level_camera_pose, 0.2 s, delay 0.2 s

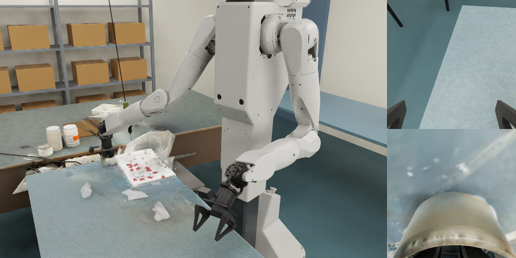R -500 866 1821, 2 100 0, -33 1 94, 16. L 40 654 872, -50 61 -62, -68 17 71, 90. Base. Head -55 55. Camera 882, 0 34 94, 100 0 0
R375716705502600500467501594016 L510664468450561438432517571090 B500500500 E500500

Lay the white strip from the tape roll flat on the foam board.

R375717706502600499467501594000
